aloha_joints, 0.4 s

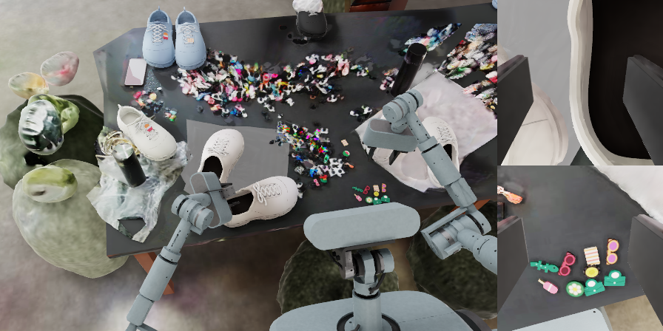R joints -5 89 -115 77 16 -112 -136, 616 -337 109, 3 -1 -100, -32 -95 0, 60. L joints -150 -85 125 -107 -18 78 41, 575 157 78, 42 -43 -80, -91 -24 -35, 55. Camera 4 190 1244, 50 -8 -86, -16 -99 0
[-2.623, -1.484, 2.187, -1.860, -0.307, 1.368, 0.720, 0.62, -0.083, 1.552, -1.999, 1.350, 0.284, -1.949, -2.369, 0.68]

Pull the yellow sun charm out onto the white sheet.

[-2.636, -1.486, 2.181, -1.919, -0.310, 1.436, 0.703, 0.71, -0.083, 1.552, -1.999, 1.350, 0.284, -1.949, -2.369, 0.68]
